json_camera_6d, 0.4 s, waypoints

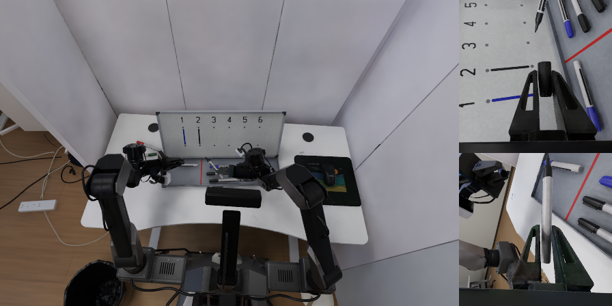R -40 79 1040, -91 1 41, 40 18 90, 13. L -208 37 1033, 84 -16 52, -16 84 51, 15. Camera 1059, 3 -51 -86
{"right": {"position": [-0.040, 0.079, 1.040], "rotation": [0.062, -0.984, 0.165, 0.405, 0.176, 0.897], "gripper": 0.013}, "left": {"position": [-0.208, 0.037, 1.033], "rotation": [0.519, 0.515, -0.682, -0.162, 0.843, 0.514], "gripper": 0.015}}

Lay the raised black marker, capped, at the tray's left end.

{"right": {"position": [0.006, 0.078, 1.026], "rotation": [-0.276, -0.958, -0.072, 0.392, -0.180, 0.902], "gripper": 0.000}, "left": {"position": [-0.187, 0.038, 1.033], "rotation": [0.524, 0.514, -0.679, -0.160, 0.843, 0.514], "gripper": 0.000}}
